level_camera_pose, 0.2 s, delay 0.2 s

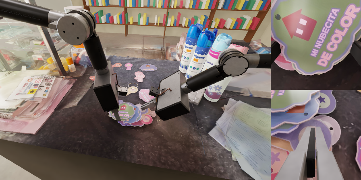R 33 363 318, -69 70 17, 23 -1 97, 0. L -65 365 305, 17 98 -5, 16 -8 -98, 71. Base. Head 9 41. Camera 394, 0 66 75, 100 0 0
R508591330431570517523499597000 L484591326517598495516492402071 B500500500 E500500

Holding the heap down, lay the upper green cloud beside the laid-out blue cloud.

R508591329431570517523499597000 L476590327512599495517493402060
